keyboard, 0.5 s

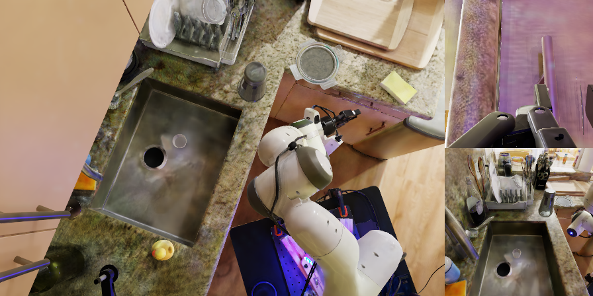R 508 1306 345, 91 15 38, -8 98 -19, 30. Camera 1387, 0 99 16, 100 0 0

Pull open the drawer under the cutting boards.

> d7 f2 w16 x1
